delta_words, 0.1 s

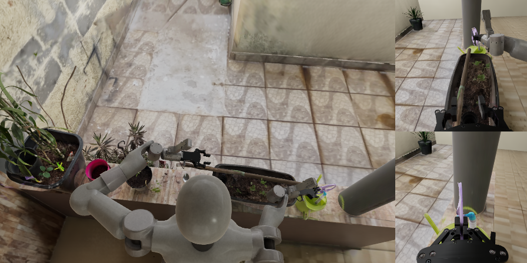R 646 1203 427, 96 21 19, 20 -2 -98, 4. L 70 1071 527, 97 26 1, 0 0 -100, 34. Camera 1454, 2 84 54, 100 -2 0

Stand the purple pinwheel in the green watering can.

R left 1 down 7 tipaway 0 close 4 L right 0 tipaway 0 open 1
